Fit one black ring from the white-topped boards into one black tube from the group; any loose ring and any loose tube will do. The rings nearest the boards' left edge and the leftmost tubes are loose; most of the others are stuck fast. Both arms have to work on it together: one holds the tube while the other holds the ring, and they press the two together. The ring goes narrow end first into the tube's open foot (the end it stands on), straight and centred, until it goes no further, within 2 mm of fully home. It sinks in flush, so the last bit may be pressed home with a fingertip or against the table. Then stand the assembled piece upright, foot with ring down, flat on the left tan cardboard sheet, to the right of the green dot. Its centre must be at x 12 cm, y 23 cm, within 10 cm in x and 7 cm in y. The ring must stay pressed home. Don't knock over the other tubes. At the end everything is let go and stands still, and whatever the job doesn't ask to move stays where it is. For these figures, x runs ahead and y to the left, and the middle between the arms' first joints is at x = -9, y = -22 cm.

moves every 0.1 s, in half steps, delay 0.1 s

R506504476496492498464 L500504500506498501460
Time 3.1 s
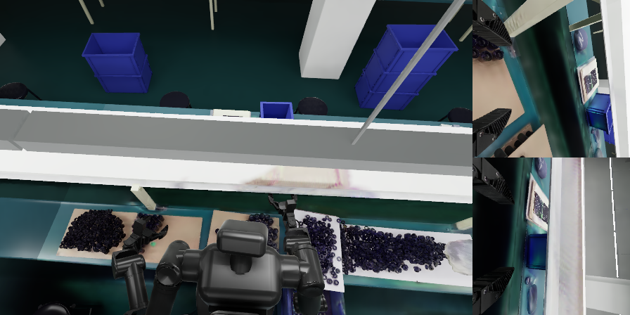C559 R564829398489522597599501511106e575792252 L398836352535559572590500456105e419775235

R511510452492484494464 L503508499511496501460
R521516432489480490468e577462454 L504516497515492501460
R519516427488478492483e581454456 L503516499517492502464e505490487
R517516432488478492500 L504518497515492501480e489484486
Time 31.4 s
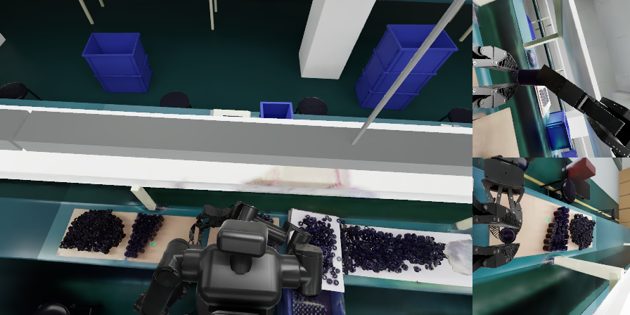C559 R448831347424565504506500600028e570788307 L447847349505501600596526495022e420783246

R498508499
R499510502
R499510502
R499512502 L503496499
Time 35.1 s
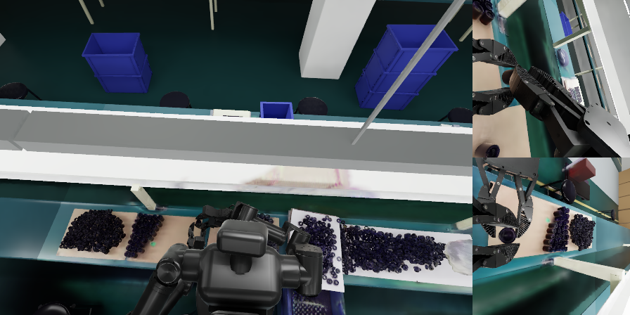C559 R447832346423564504505500600027e569788307 L449840347496541591596526493033e414766229

L500500500500500500489
L500500500500500500489
L500500500500500500489
R500500500500500500523
R500500500500500500523
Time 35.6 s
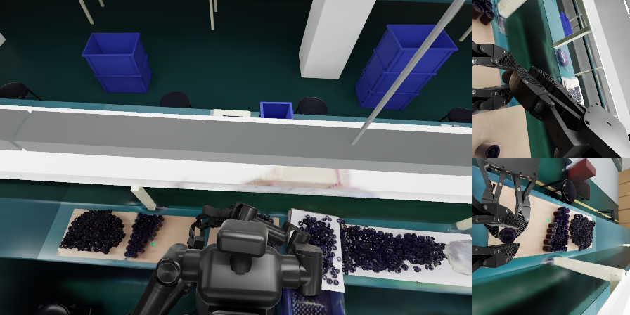C559 R447832346423564504505500600029e569788307 L449840347496541591596526493027e414766229

R500500500500500500519
R500500500500500500508
hold
hold
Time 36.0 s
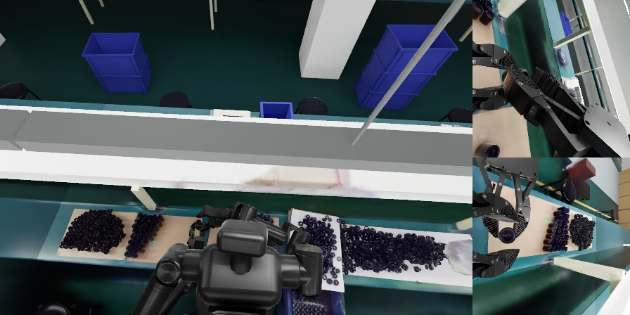C559 R447832346423564504505500600049e570788307 L449840347496541591596526493027e414766229

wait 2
R516490499 L477504502
R535480498 L452506502
R549472500 L432518497499496497490
R552470500 L429528493500494496490
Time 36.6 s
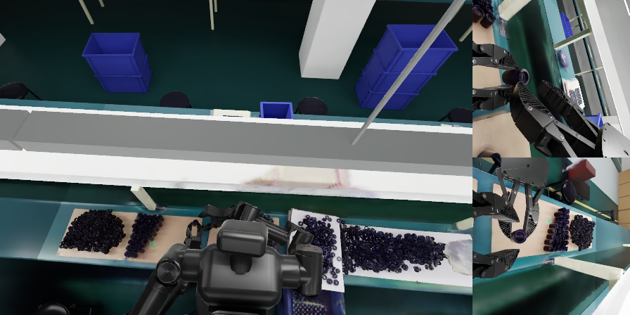C559 R451830346424564504505500600050e573788307 L443841348496541591597525494027e412765229

R550470499 L432532492500494496490
R541476499 L435536491499492493490
R534478499 L437540488500492491490
R532480499 L438540489500492491490
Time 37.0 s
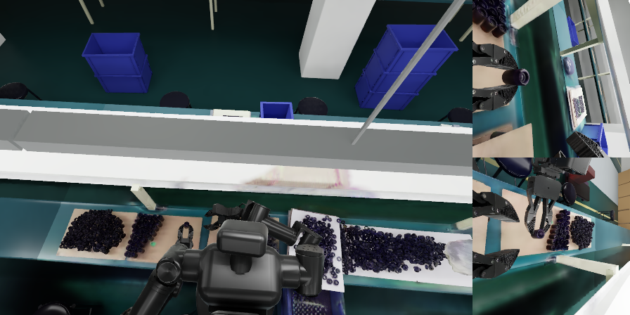C559 R460825346423564504505500600050e581786306 L430847346494541591598519498027e410764230

R520488501 L437542488500490491490e515514501
R506498501 L437540488501490489490e519518503
L437540488498488490490
L436540490500488491490
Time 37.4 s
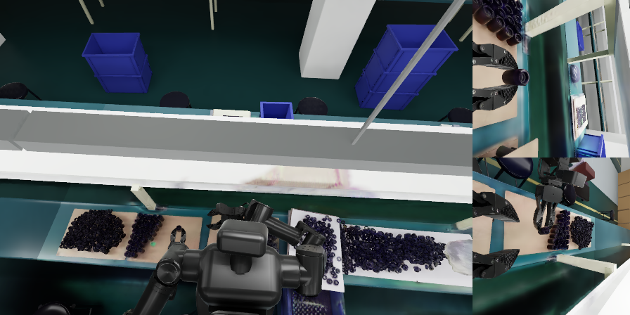C559 R463823346423564504505500600050e584786306 L419855343491542591599512504027e412767231

L437540490501490489490
L438542489500490491490
L446544491501492494490
L459548492501494494490
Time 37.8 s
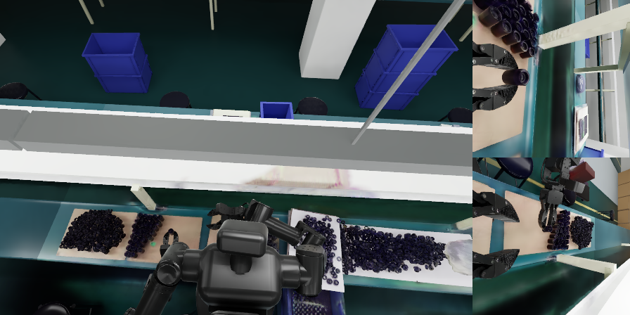C559 R463823346423564504505500600050e584786306 L407863341489542590599505510027e414771234

L464544495501494494490
L472534497500494496490
L483522498
L493518501
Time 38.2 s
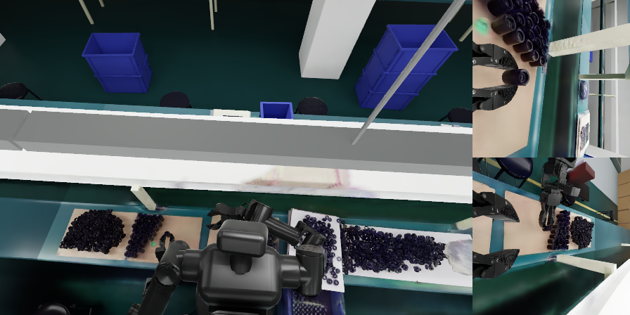C559 R463823346423564504505500600050e584786306 L401871339487542590599501514027e416776238

L497520501
L498520499
L498518499
L499514502
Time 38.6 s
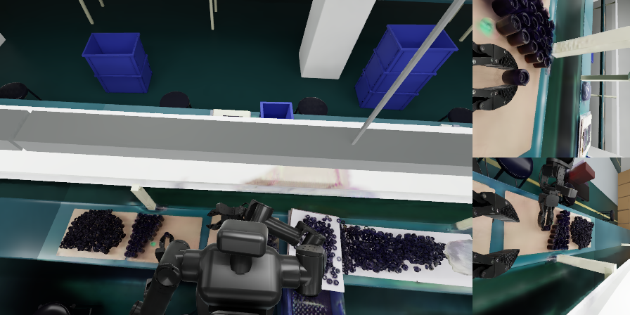C559 R463823346423564504505500600050e584786306 L400875339487542590599501514027e418779240

L499512502501498498490
L499512502
L500512500
L500510500
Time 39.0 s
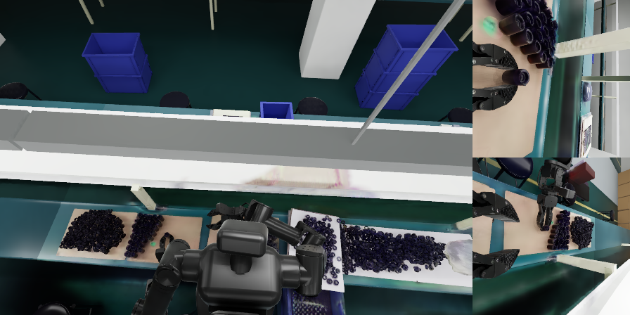C559 R463823346423564504505500600050e584786306 L400877339486542590599501515027e419781242

L500506500e494502508
Le491500504
hold
hold
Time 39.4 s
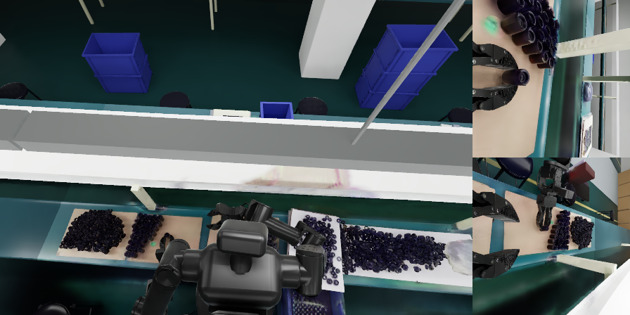C559 R463823346423564504505500600050e584786306 L400878339487542590599500515027e419782244

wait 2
L499502502
L500506500
L502508501
L503508499
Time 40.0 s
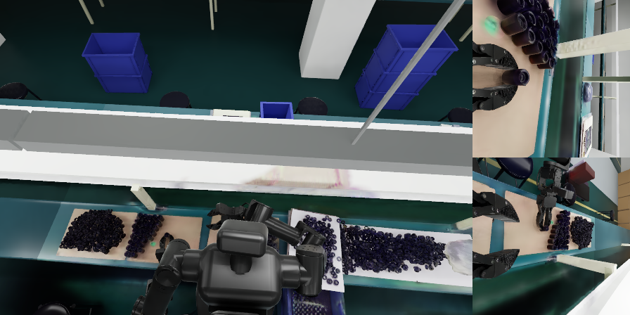C559 R463823346423564504505500600050e584786306 L399879339486542590599501515027e419782244

L503508499
L503508499
L502510501
L504508502
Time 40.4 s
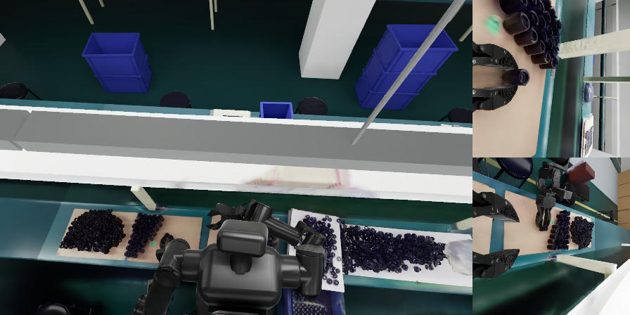C559 R463823346423564504505500600050e584786306 L399880339486542590599501515027e420783246

L503508499e495504511
L503508499e495504511
L503512499
L504514497
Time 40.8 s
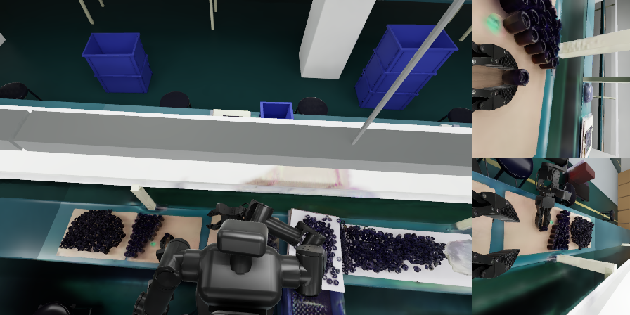C559 R463823346423564504505500600050e584786306 L399881340486541590599501515027e420784248

L505516496
L500500500500500500490
L500500500
hold
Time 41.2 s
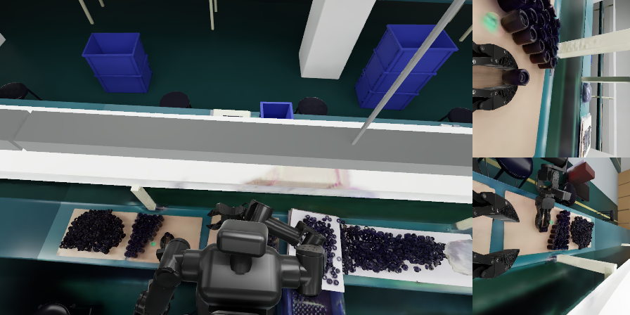C559 R463823346423564504505500600050e584786306 L399881341486540590599501515027e420785249

hold
hold
L498502499500500500521
L498502499500500500521
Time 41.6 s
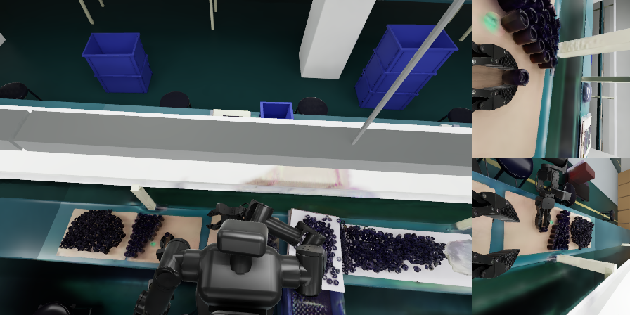C559 R463823346423564504505500600050e584786306 L399881341486540590599501515028e420785249

L500502500500500500518
L503500499500500500507
hold
hold
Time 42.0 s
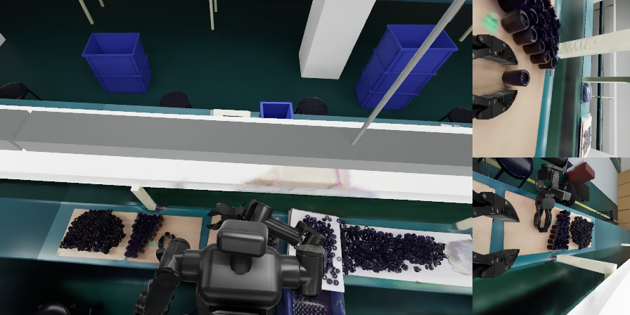C559 R463823346423564504505500600050e584786306 L399881341486540590599501515047e420785248

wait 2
L504482479
L506464458
L506432445
L507406447
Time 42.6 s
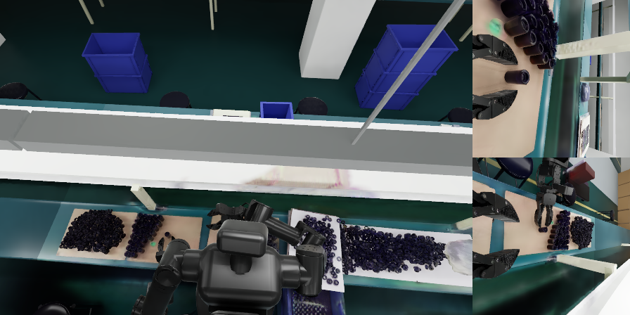C559 R463823346423564504505500600050e584786306 L400876336485540590599501516047e418780242

L508406459
L507420468
L503456486
L500484496
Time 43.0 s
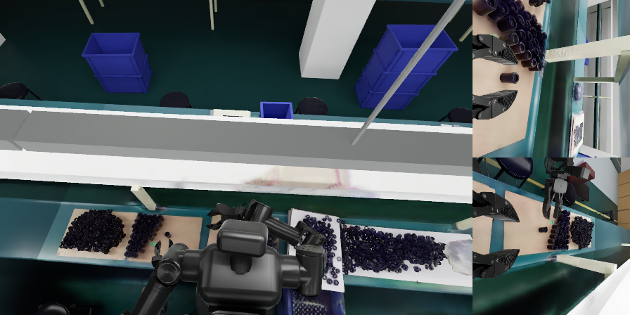C559 R463823346423564504505500600050e584786306 L401860328486540590599501515047e411766231

L500498500
hold
hold
hold
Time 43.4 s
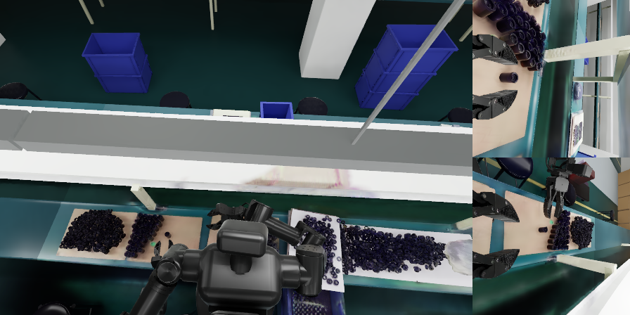C559 R463823346423564504505500600050e584786306 L401859328486540590599501515047e410764230

hold
hold
hold
hold
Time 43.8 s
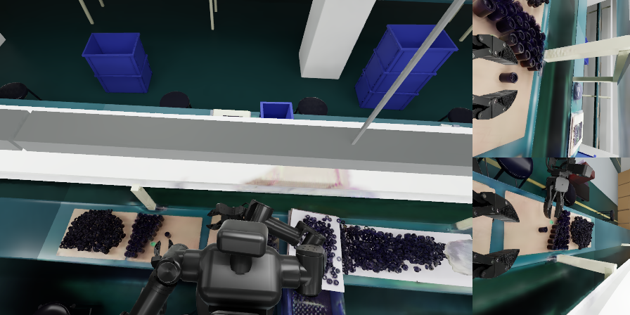C559 R463823346423564504505500600050e584786306 L401859328486540590599501515047e410764230

hold
hold
hold
hold
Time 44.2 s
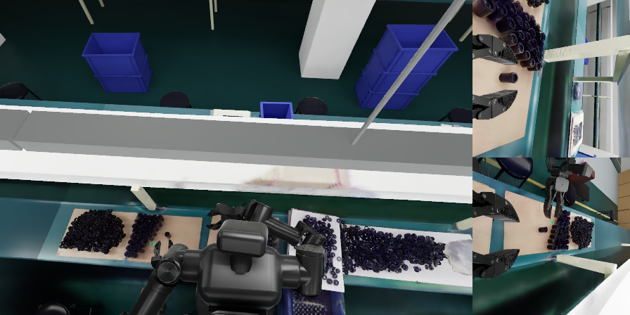C559 R463823346423564504505500600050e584786306 L401859328486540590599501515047e410764230

hold
hold
hold
hold
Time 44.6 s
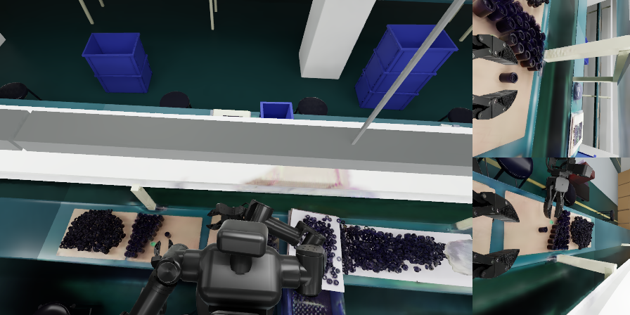C559 R463823346423564504505500600050e584786306 L401859328486540590599501515047e410764230

done
